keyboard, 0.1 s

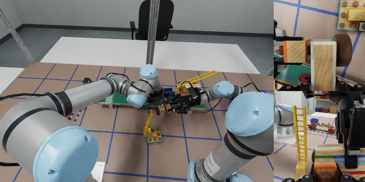R 199 687 494, -94 31 -16, -19 -8 98, 32. L 148 692 533, 30 94 15, -93 32 -17, 32. Camera 897, 1 74 67, 100 -1 0

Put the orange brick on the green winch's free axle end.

R> a1 x32 L> x32
